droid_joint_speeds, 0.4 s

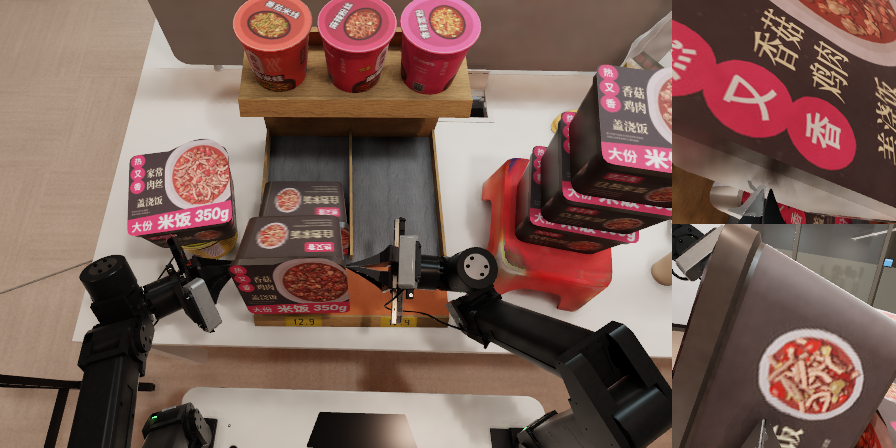R joints 31 98 39 70 -57 -1, 269 28 206, 3 100 9, 99 -4 14, 0. L joints 20 57 33 -11 74 81, 267 215 205, 50 -85 -15, -67 -27 -69, 0. Camera 60 46 873, 39 1 -92, 3 -100 0

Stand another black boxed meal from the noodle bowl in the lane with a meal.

[0.09, 0.19, -0.27, 0.27, 0.33, -0.63, 1.00, -0.03, 0.32, -0.29, 0.47, 0.01, 0.59, 1.00]
